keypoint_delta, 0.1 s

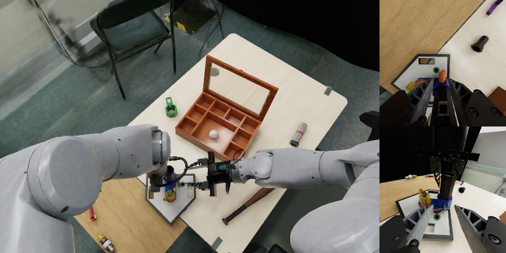R -9 835 264, -94 35 3, -1 -11 99, 42. L -96 838 264, 0 100 0, -5 0 100, 29. Camera 902, 0 88 47, 100 0 0

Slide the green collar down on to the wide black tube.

R519492497498509473506505544 L483473497505499511508502502
